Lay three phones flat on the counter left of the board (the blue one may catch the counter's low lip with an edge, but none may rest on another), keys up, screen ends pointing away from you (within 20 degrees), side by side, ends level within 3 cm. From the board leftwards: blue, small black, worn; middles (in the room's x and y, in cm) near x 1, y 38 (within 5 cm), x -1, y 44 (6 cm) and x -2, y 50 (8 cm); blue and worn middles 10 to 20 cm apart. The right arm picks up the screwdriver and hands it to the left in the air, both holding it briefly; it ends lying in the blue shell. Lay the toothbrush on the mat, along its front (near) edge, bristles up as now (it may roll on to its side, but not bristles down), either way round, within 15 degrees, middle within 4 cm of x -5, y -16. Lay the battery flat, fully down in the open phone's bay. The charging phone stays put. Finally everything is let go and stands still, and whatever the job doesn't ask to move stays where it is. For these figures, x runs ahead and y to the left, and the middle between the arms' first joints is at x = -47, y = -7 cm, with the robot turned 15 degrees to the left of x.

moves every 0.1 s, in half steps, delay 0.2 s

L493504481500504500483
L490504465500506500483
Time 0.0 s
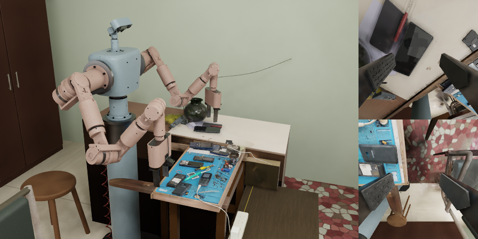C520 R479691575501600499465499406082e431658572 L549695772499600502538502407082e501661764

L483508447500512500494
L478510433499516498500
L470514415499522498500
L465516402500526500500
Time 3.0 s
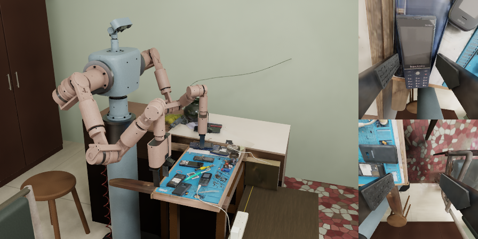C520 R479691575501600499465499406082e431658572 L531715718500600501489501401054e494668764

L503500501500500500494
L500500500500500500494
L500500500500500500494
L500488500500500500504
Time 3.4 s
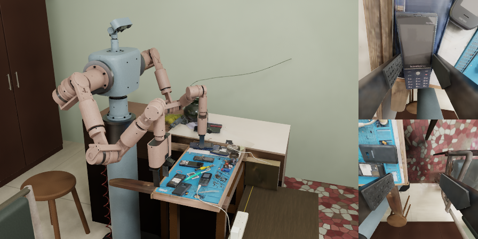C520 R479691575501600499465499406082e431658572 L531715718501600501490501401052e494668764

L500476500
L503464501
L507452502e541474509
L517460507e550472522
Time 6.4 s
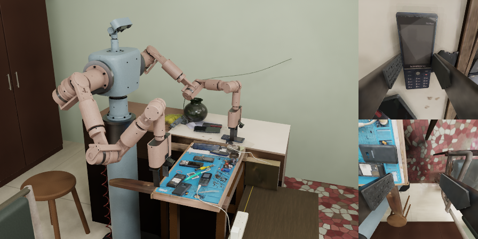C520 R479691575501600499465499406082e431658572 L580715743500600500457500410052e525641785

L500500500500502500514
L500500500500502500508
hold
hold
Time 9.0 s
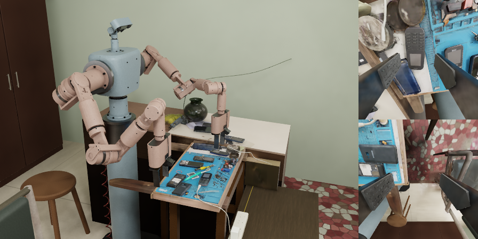C520 R479691575501600499465499406082e431658572 L553705694500600500445500417060e516631752

hold
L503512501
L505524502502498499500
L506534504502494499500
L503540503
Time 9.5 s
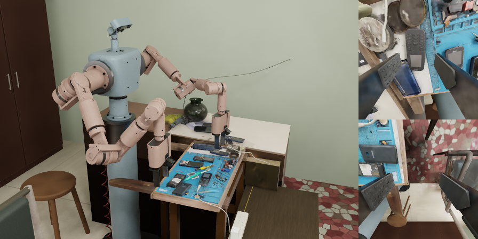C520 R479691575501600499465499406082e431658572 L555707694501600501446501416060e516632752

L503538501e504498505
L500534500e506494504
L499526504
L501516502
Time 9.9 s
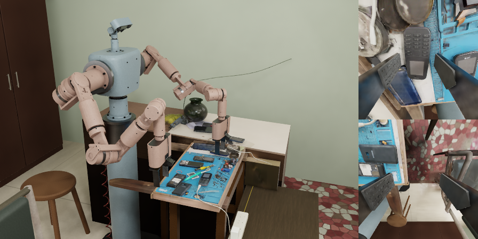C520 R479691575501600499465499406082e431658572 L555715694500600501447501415060e516632752

L500508500500498500477
L500502500500498500477
L500500500500500500491
L500500500500500500495
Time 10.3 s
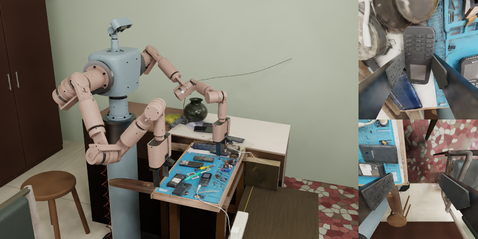C520 R479691575501600499465499406082e431658572 L555717694501600501448501415043e516632752

L499500498500500500495
L500500500500500500495
L500484500500500500505
L500466500
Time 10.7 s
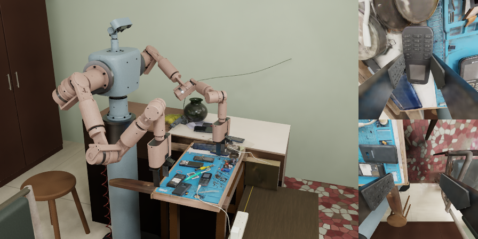C520 R479691575501600499465499406082e431658572 L555717694501600501448502415043e517632752

L500448500
L503432501
L509442514e523476522
L516458526e526482531
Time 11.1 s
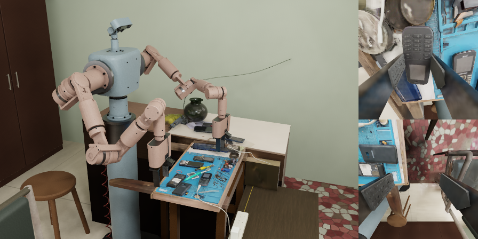C520 R479691575501600499465499406082e431658572 L555707695501600502448502415043e518630754

L513480523
L505496507
hold
hold
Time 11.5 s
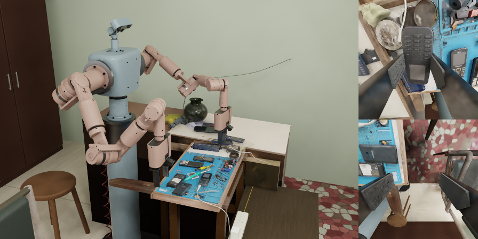C520 R479691575501600499465499406082e431658572 L557701698501600501448502415043e522628758

L509498518500480500500
L517496534500460500500
L525496551500442500500
L530496561500426500500
L531496563500420500500
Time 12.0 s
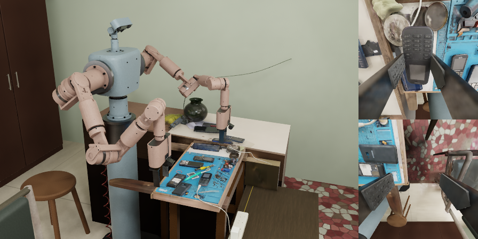C520 R479691575501600499465499406082e431658572 L560701704501600501475501403043e523630761

L530496559498418501500
L527496558498418501500
L527496558500416500500
L526498554500416500500
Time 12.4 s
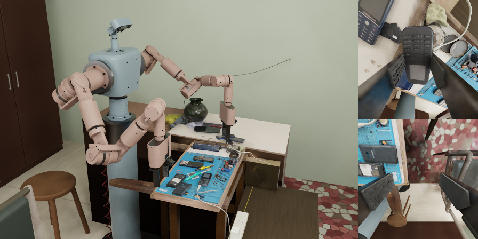C520 R479691575501600499465499406082e431658572 L566700716500600501538501407043e524634769

L525498553500416500500
L525500553500416500500
L525500551500418500500
L525502551500418500500
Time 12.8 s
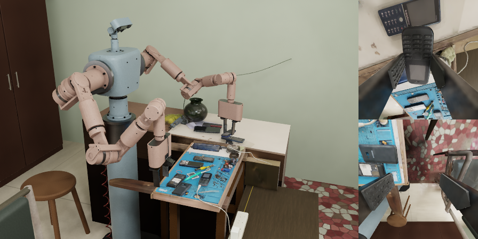C520 R479691575501600499465499406082e431658572 L572699728499600501587501450043e524638774

L525504553500416500500
L526506554498416501500
L526506554498416501500
L527504556500416500500e489510487
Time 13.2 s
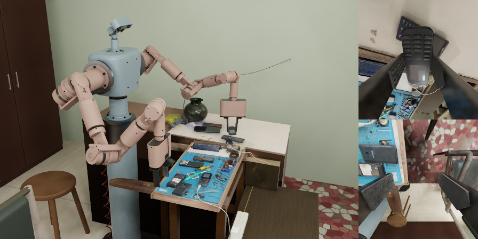C520 R479691575501600499465499406082e431658572 L578700739499600500599501513043e523640776

L527504558500418500500e487506477
L527512556500416500500
L530518561500416500500
L519538540498440501500
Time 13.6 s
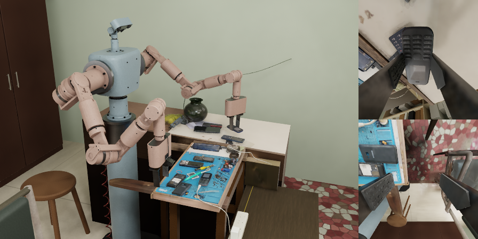C520 R479691575501600499465499406082e431658572 L584702753499600500570500571043e521641771

L505556515496464501500
L503556503498484501500
L497550497
L499532498
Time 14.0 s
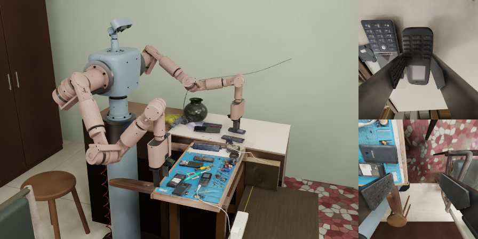C520 R479691575501600499465499406082e431658572 L586712759499600499544501590043e517636761

L500522500
L499512498
hold
hold
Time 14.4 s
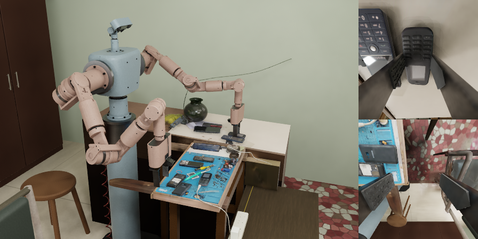C520 R479691575501600499465499406082e431658572 L587716759499600499544502590043e517636760

hold
L500500500500502500514
L500500500501500502509
hold
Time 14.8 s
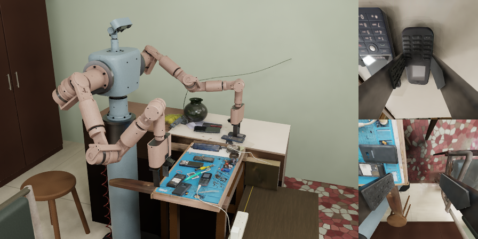C520 R479691575501600499465499406082e431658572 L587716759499600499545502589051e517636760

Le498504501
Le498506501
hold
hold
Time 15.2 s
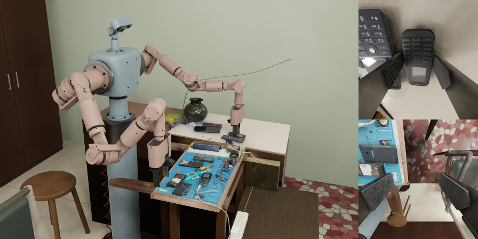C520 R479691575501600499465499406082e431658572 L586717759498600499545502589052e517635760

L500480500
L497458499
L486446478500514500507
L474442456500526500507
L458460430503552501500
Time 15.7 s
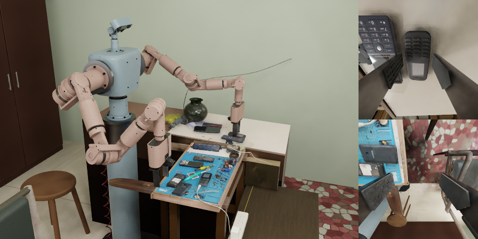C520 R479691575501600499465499406082e431658572 L585710758498600500548501587056e516634757

L447480411503576501500
L443492406503582503500e465536472
L442498410503582503500e478552504
L446502421505584502500
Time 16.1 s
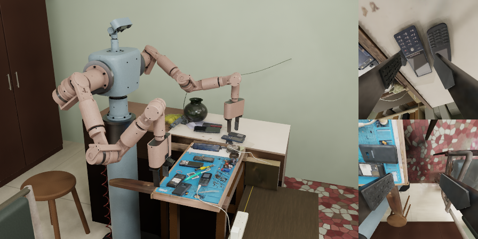C520 R479691575501600499465499406082e431658572 L576703741498600502585501553059e510636749

L450502425505584502500
L450500426504584501500
L451500428506584498500
L454500430506584498500
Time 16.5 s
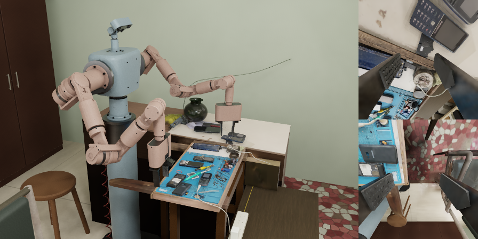C520 R479691575501600499465499406082e431658572 L566702724500600506600501491059e507643750

L454500430504584499500
L454500430504582499500
L453502428504582499500
L454504425503584497500
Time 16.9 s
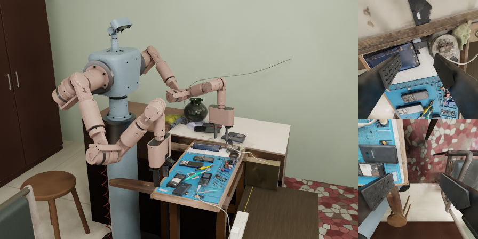C520 R479691575501600499465499406082e431658572 L555702709505600508574501433059e505646749

L453506423502584495500
L450508420502582495500
L449510418501580496500
L455510427501568496500
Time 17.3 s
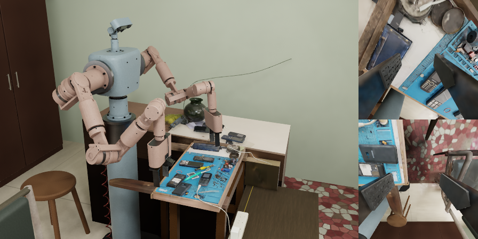C520 R479691575501600499465499406082e431658572 L545703692512599504518502402059e505645748

L460508436501554496500
L472504451499540498500
L481502464499528498500
L491502482499512498500
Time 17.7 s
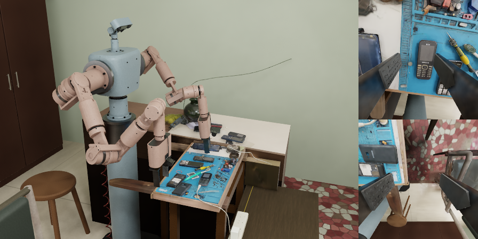C520 R479691575501600499465499406082e431658572 L535705678513599498474501403059e506642746

L499500496
hold
hold
hold
